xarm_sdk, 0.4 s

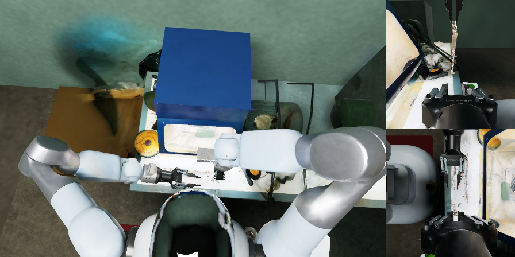R 277 -80 262, 0 4 -100, 100 0 0, 10. L 274 -18 120, 0 -95 -31, -100 1 -1, 33. Camera 17 8 1299, 39 1 -92, 7 -100 2
right.set_servo_cartesian([277.3, -80.5, 261.9, 180.0, -2.2, 90.0])
right.set_gripper_position(81)
left.set_servo_cartesian([274.4, -18.3, 120.5, -178.8, -72.0, -91.5])
left.set_gripper_position(268)

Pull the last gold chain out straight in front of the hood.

right.set_servo_cartesian([277.5, -80.5, 261.9, 180.0, -2.2, 90.1])
right.set_gripper_position(30)
left.set_servo_cartesian([274.3, -18.3, 120.4, -178.9, -72.0, -91.4])
left.set_gripper_position(272)
